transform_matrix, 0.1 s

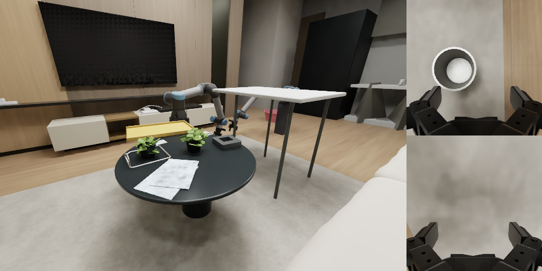R -166 -278 73, 7 -29 -95, 99 -6 9, 85. L -217 27 109, -1 -31 -95, -100 0 1, 85. Camera 1373 -1480 838, -79 51 -34, 55 84 0
right matrix: 0.083 0.994 0.069 -0.166 0.954 -0.059 -0.293 -0.278 -0.288 0.090 -0.953 0.073; gripper: 0.085
left matrix: 0.002 -1.000 -0.012 -0.217 -0.952 0.002 -0.306 0.027 0.306 0.012 -0.952 0.109; gripper: 0.085

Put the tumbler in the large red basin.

right matrix: 0.083 0.994 0.069 -0.166 0.954 -0.059 -0.293 -0.278 -0.287 0.090 -0.954 0.073
left matrix: 0.005 -1.000 0.004 -0.180 -0.953 -0.006 -0.303 0.019 0.303 -0.002 -0.953 0.104
